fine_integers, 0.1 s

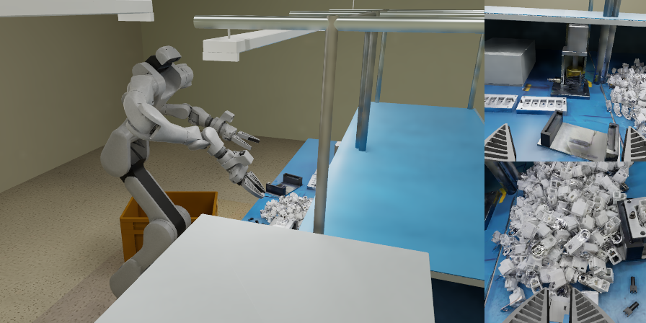R 491 -84 102, 62 26 -74, 1 -95 -33, 22. L 337 260 199, 93 0 -36, 1 -100 2, 119. Camera 993 -1658 848, -33 88 -34, 94 35 0
49051,-8360,10226,-26646,1423,-9284,2204,33655,26015,19935,25776,350,17695,11913

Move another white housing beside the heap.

48222,-6603,9777,-26964,3187,-7795,1105,33655,26016,19935,25776,350,17695,11913
